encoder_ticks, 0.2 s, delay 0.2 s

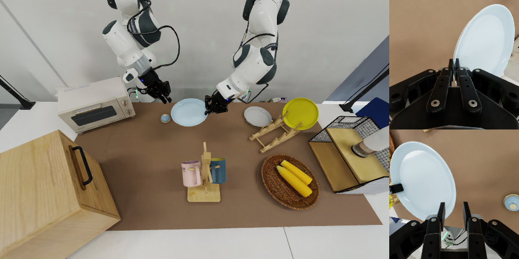R joints -3 -23 17 -131 39 120 18, 454 -142 275, 15 50 -85, -28 -81 -52, 29. L joints -15 0 -11 -111 -33 116 -4, 503 54 243, -6 -49 -87, -10 -87 49, 6. Camera 1011 -44 797, -59 5 -81, 3 100 4
2011,1782,2245,555,2487,3417,2253,29,1882,2046,1917,785,1675,3371,2006,6

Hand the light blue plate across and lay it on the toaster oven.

2039,1828,2249,510,2561,3497,2185,24,1882,2046,1917,785,1675,3371,2006,0
